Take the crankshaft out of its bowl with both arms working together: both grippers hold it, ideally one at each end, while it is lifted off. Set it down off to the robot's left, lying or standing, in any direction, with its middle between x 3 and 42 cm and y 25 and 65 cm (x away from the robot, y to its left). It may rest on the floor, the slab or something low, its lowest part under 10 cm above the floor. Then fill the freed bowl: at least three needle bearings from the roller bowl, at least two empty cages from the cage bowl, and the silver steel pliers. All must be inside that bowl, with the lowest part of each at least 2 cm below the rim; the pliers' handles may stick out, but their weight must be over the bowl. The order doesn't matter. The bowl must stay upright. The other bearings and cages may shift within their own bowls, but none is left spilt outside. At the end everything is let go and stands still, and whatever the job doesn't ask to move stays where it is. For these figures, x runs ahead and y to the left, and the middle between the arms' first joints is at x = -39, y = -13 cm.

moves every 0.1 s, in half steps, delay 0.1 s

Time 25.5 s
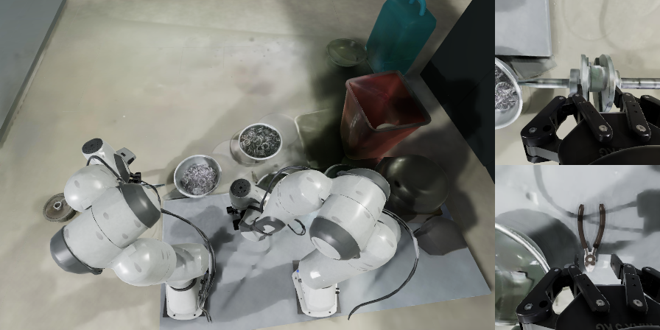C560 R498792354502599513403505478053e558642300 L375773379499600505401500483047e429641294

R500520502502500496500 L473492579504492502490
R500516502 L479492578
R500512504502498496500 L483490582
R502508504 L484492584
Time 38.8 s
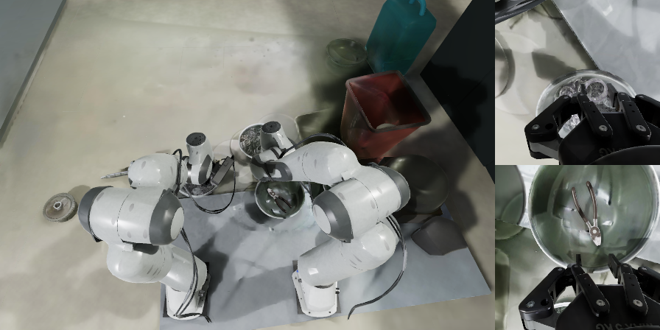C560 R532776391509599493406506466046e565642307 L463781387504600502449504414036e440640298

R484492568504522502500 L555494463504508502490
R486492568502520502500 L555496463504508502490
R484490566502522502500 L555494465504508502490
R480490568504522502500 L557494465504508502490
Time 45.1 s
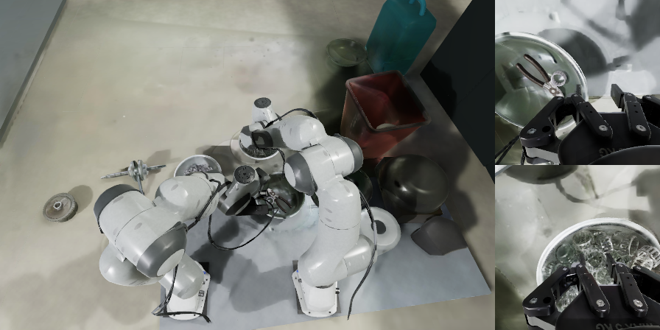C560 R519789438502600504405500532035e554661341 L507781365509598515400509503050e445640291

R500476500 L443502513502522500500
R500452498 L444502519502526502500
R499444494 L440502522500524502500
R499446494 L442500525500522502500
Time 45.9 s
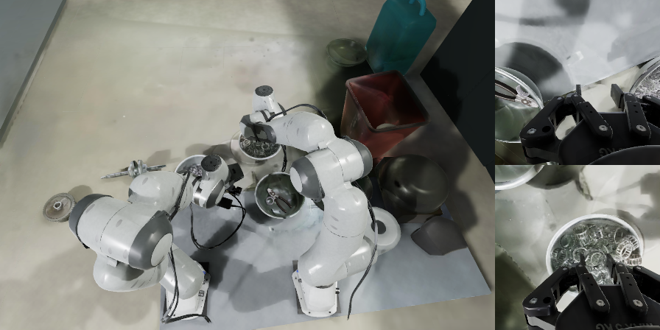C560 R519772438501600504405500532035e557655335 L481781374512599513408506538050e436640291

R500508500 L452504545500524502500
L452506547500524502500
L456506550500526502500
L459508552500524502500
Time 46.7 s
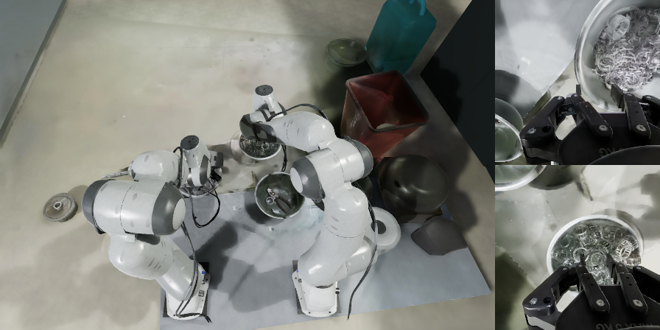C560 R519772438501600504405500532035e557655334 L463784394513599509429503570050e441642305

L482520544500526502500
L480522542500522502500
L488512525500510500500
L495510514500510500500
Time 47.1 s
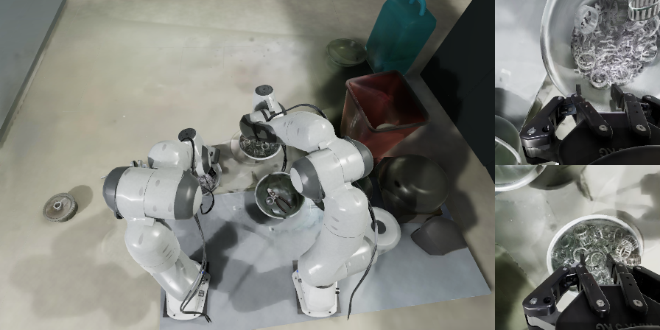C560 R519772438501600504405500532035e557655334 L459788403513599507441502581050e448644314

L497516512500516502500
L494522519500514502500
L497516514500508502500
L499510508500506500500
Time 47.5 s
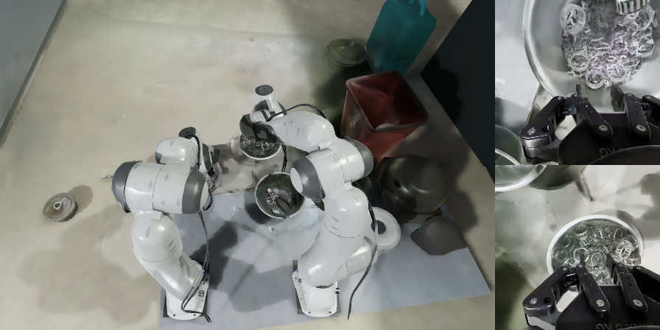C560 R519772438501600504405500532035e557655334 L458791405512599506449501586050e451646318

L499510506500508500500
L499516506500508500500
L499518506500508502500
L499516506500508502500
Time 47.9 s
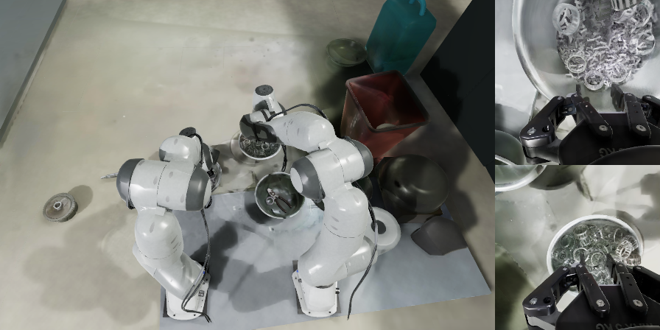C560 R519772438501600504405500532035e557655334 L458793406513599506454501589050e453647320

L499510506
L498504504
hold
hold
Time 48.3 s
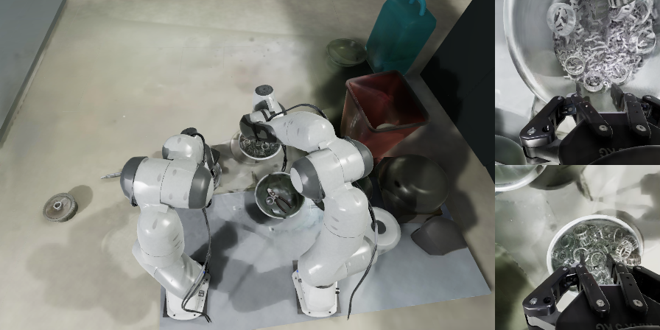C560 R519772438501600504405500532035e557654333 L458795406512599505456501590050e454649322

hold
R512494473498506498490 L500518502500498500500
R525488447496512496490 L502534500500494500500
R524486450498510496490 L502536502
R522498454500506496490 L502522504
R523516448498506496490 L501512506
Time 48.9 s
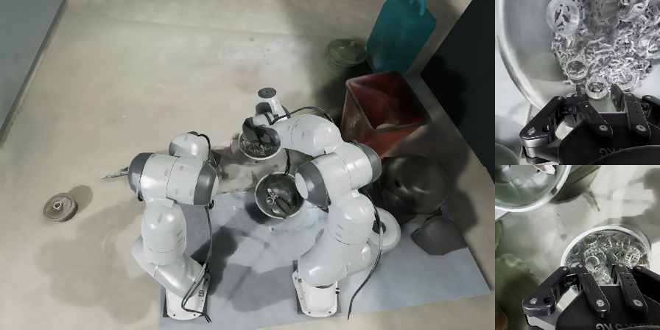C560 R523769429503600501407502538035e559650327 L458800406512599506454501589050e457651326

R529518441500506496490 L498514504
R527510443500506498490 L502512504
R527510441500506498490 L502504504
R527512439500506498490 L500498502500498500460
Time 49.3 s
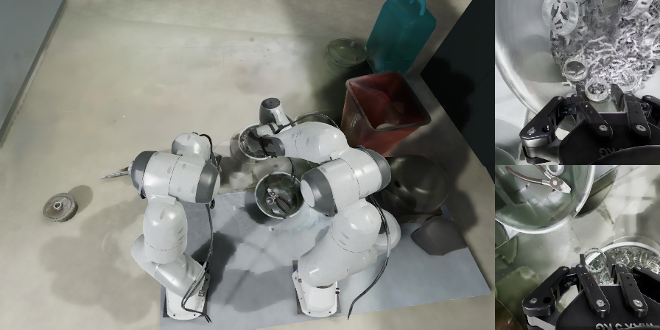C560 R529772417505600499409505542035e561647320 L459803407512599506454501589050e457652328

R528512437500506498490 L498498500500498500460
R527510441 L500498500500500500460
R527514443500504498490 L500498500500500500463
R527516441498506498490 L500498500500500500464
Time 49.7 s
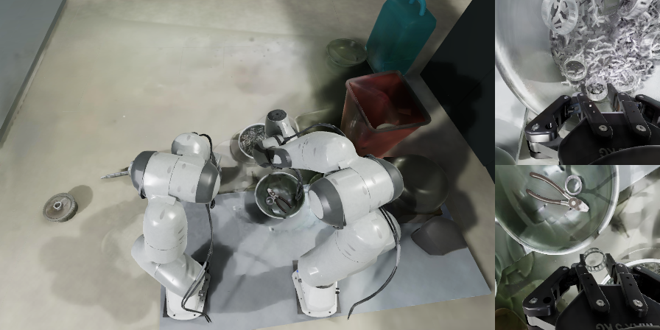C560 R534775405505600498411506545035e564644313 L459802407512599506453501589036e457652328

R527516443498506496490 L500498500500500500464
R526524449500508498490 L498478498500500500464
R526534451500508498490 L496456496
R526540453500506498490 L495446494
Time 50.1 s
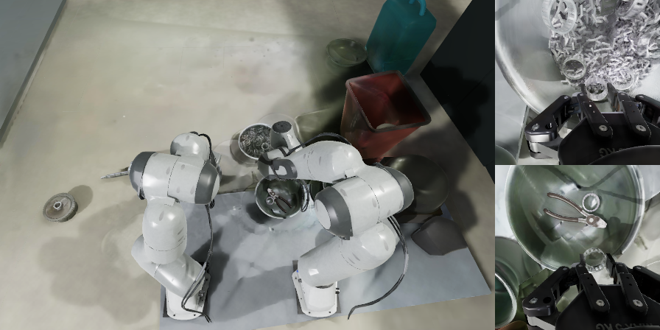C560 R540780391507600495414508549035e566642307 L458800407512599506453500589036e456651326

R519546466500506496490 L495444494
R514556477 L494442497
R513562485500504498490 L496442496
R509552493 L495468494
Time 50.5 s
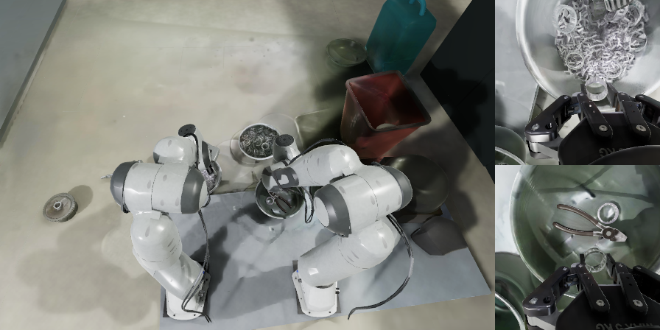C560 R544790383508599494416510553035e566642309 L458787407513599506453500589036e450646317

R506538497 L498496496
R502530500 L502508500
R502528502 L500502504
R502518504
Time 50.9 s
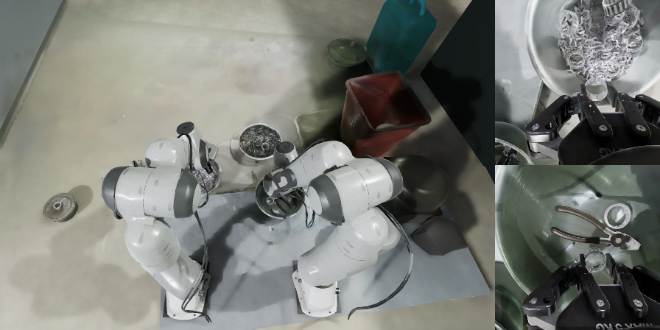C560 R545798382508599494416511553035e564644315 L457785406512599506454501589036e447644314

R502510504
R500504504500500500514
R500502502500500500514
R498500502500500500514
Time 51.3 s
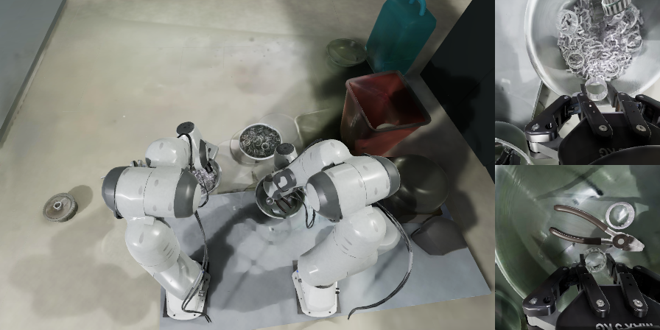C560 R545800382508599494416511553038e564645317 L457785406512599506453501588036e447644314

R498500502500500500508
R496470504
R494442505
R494440503
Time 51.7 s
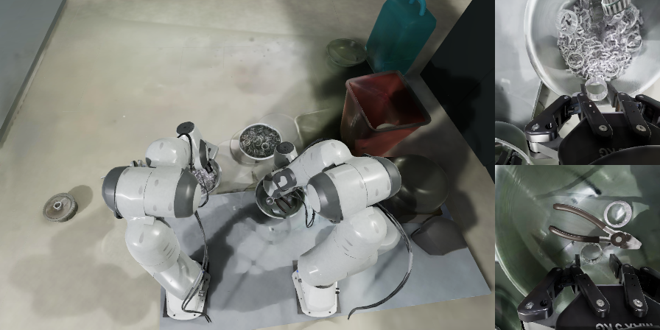C560 R545797383508599494416510554049e564644315 L457785406512599506453501588036e447644314

R496454498
R496468500
R496462502
R496464500
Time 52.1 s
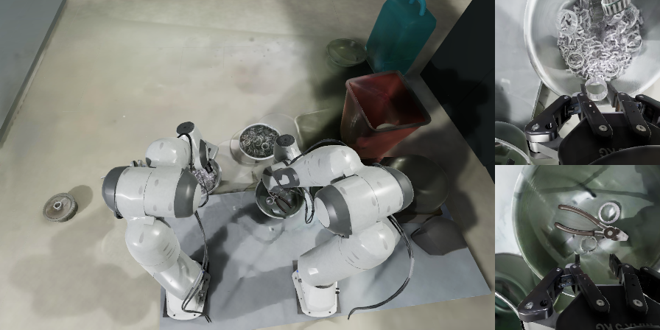C560 R544787384508599494416510554049e567642307 L457785406512599506453501588036e447644314

R498476500
R498482500
R498486500
R498488498
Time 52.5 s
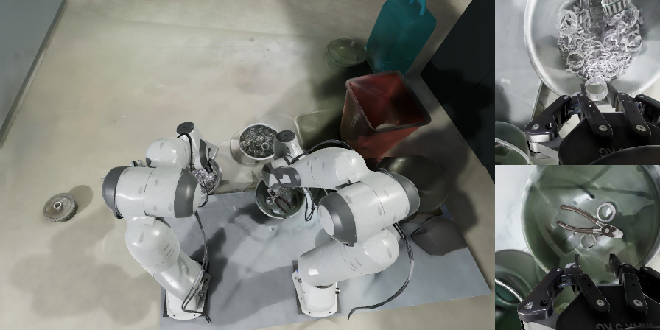C560 R544782384508599494416510553049e568641302 L457785406512599506453501588036e447644314

R498486500
R498484500
R498482500
R498490498
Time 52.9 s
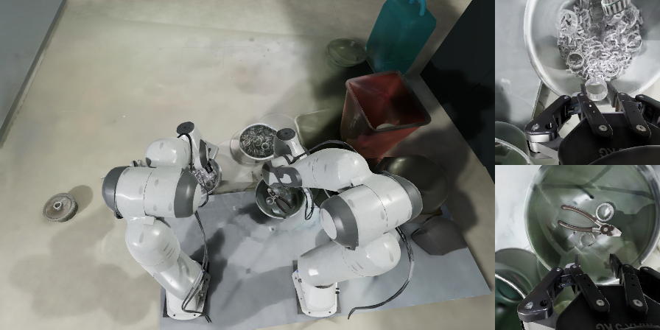C560 R544779384508599494416510553049e568640300 L457785406512599506453501588036e447644314

R498496498
hold
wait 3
R490498523500508496500 L523488484500506496490
R480496546499516492500 L545476470499512492490
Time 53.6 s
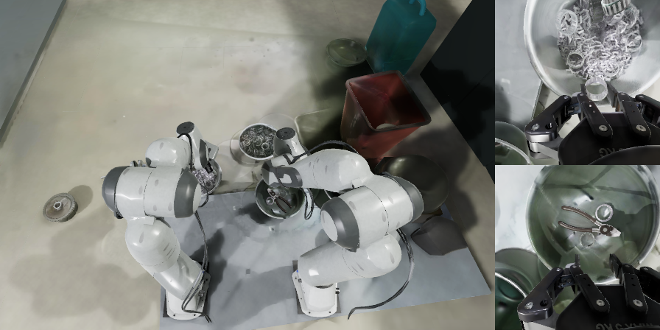C560 R543778384508599494417511555049e568641301 L458785406513599506454501589036e447644313

R477496552497514490500 L551470463499512492490
R477496554497510492500 L547480462499508494490
R475492558500508496500 L551490459498506496490
R472494563500508496500 L558492459498508496490
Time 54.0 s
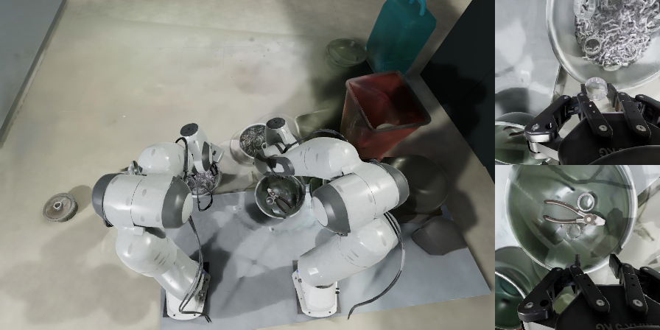C560 R538777395512599492423515562049e565643310 L468780399518598504461503592036e443642307

R472496563500508496500 L555490461500508496490
R472492563499506494500 L554492459500506496490
R473490561500506496500 L556492459499506494490
R474490563500506496500 L557492463499506494490
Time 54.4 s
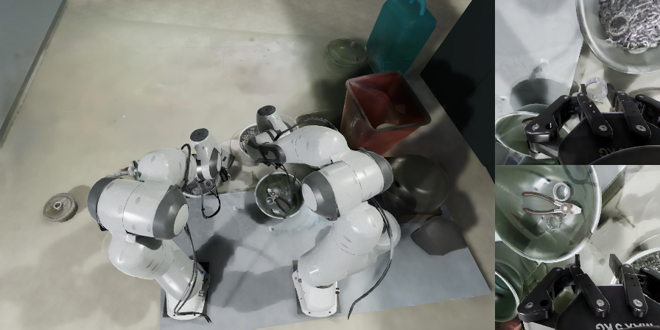C560 R532776408514599491427517566049e561647320 L480779391521598502467505594036e442641303

R472492565500504496500 L557492463499506494490
R472490563498504496500 L557492461500506496490
R471492561498506496500 L559494461499506494490
R474492563500506496500 L559492462499508494490
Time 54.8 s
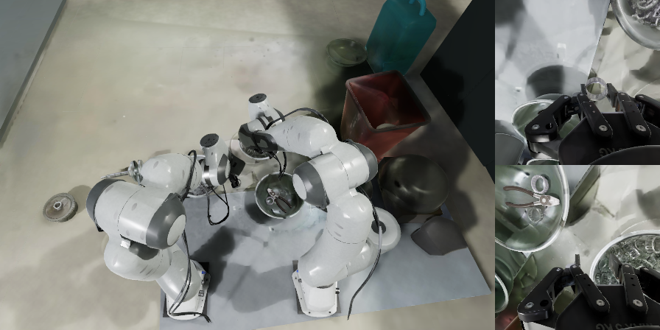C560 R526774421516598490430519568049e557652330 L493778383525597500472507596036e442641300

R471492561 L559492464499508494490
R472492563500504496500 L559492466499508494490
R474492565500506496500 L561492466499510492490
R474492565500506496500 L559492468499512492490
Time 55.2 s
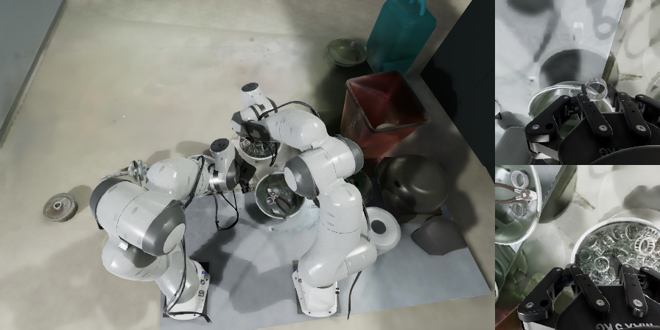C560 R519772433517598489432520571049e553660339 L505776376529596498479508597036e443640299

R474496563500506496500 L556498477499516488490
R474496565500506496500 L555506485499520486490
R474498565500506496500 L553512489497520486490
R474504565498506496500 L542528498497520486490
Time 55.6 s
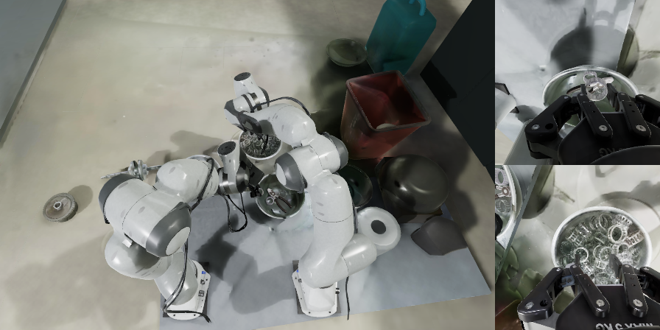C560 R513771446518598488436521574049e548672349 L517777371536593494492510599036e447641301

R474508567497506494500 L531542507497522484490
R479510554500506496500 L519544510497518488490
R486520541500508496500 L525538506497510492490
R493528533500508496500 L522538500499506494490
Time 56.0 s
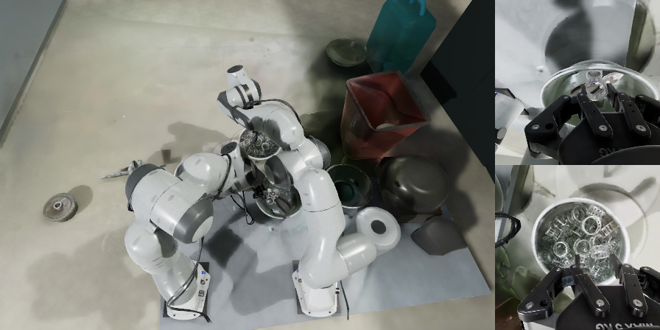C560 R508774457520597486440523576049e542690358 L523785372543589486507512599036e459644308

R500532522500506496500 L518540496
R501528510 L516532499
R504506500 L514516499
R504496502 L508516497
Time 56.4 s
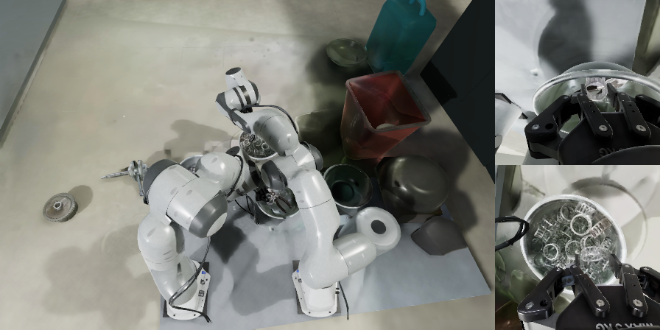C560 R507780460521597485442525578049e540702362 L527792372544589485509512599036e465648312

L504510500500500500514
L504502500500500500514
L500494500500500500514
L498496498500500500507
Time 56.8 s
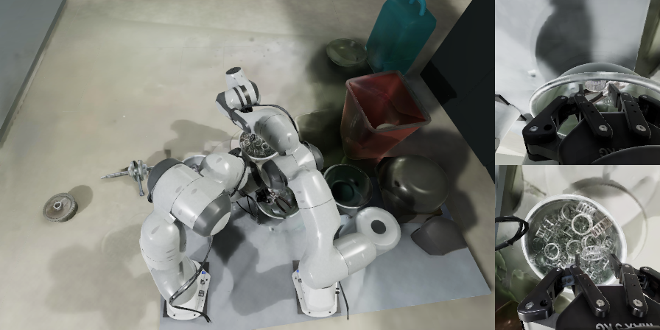C560 R507779460522597485443525578049e541701362 L528794372544589485509512599046e467649313

L494488501
L490482501
L482466504
L480460502
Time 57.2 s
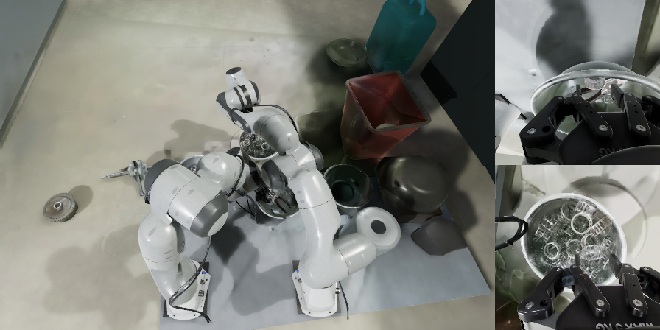C560 R508779461522597485443525578049e541701362 L527792372544589486509511599050e465647312

L480460502
L484470499
L486480501
L490482501
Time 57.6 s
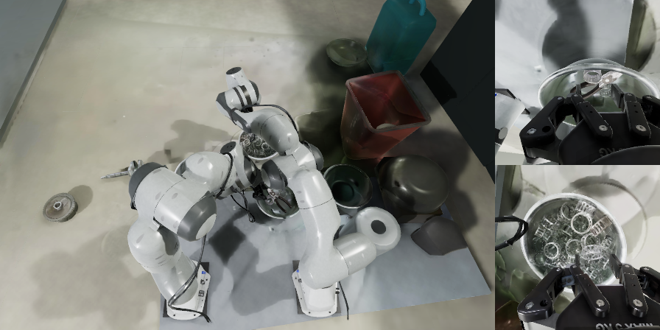C560 R508779461522597485443525578049e541701362 L523785373544589486509511599050e459645309

L492488499
L494488497
L492488499
L492484501
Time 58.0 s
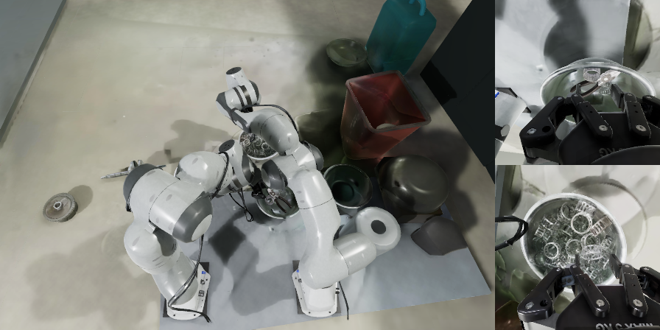C560 R508780461522597485443525578049e541701362 L522782374544589486509511599050e456644308

L492484499
L494490499
L496494498
L498498498
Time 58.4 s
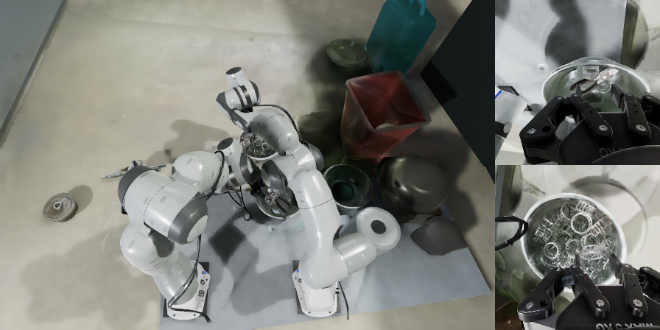C560 R508780461522597485443525578049e541701362 L521780374544589486509511599050e454643306

L498498496
hold
hold
hold
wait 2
